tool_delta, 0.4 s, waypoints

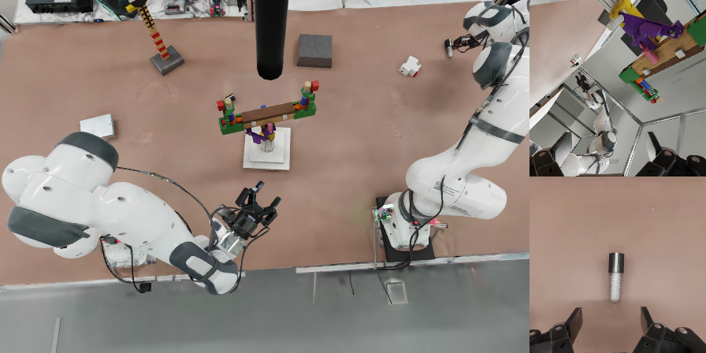R 860 1073 914, -1 94 34, 100 -2 9, 68. L 18 902 230, 62 -11 77, -60 -70 39, 84. Camera 1164, 0 96 29, 100 0 0

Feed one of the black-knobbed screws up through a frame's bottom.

R504501518503501500501 L500500500500500500500
